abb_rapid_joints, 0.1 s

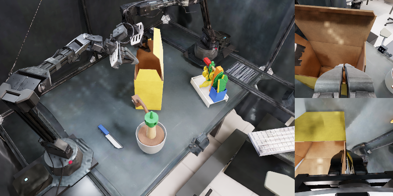R joints -22 21 -21 11 112 27, 105 -105 212, -32 -29 -90, 67 -74 0, 3. L joints 28 -6 19 -59 60 87, 36 38 273, -52 -66 -54, -79 61 1, 0. Camera -510 512 918, 45 -44 -78, -71 -71 0
T_ROB_R: MoveAbsJ [-21.8,21.2,-21.1,10.9,111.7,27.4], vmax, fine, tool0;
T_ROB_R: g_MoveTo 2.5;
T_ROB_L: MoveAbsJ [27.8,-5.5,19.1,-58.7,60.3,87.0], vmax, fine, tool0;
T_ROB_L: g_MoveTo 0.0;

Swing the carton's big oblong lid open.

T_ROB_R: MoveAbsJ [-21.7,22.1,-22.5,11.3,112.9,28.0], vmax, fine, tool0;
T_ROB_R: g_MoveTo 0.0;
T_ROB_L: MoveAbsJ [26.5,-5.0,16.7,-58.4,60.8,85.8], vmax, fine, tool0;
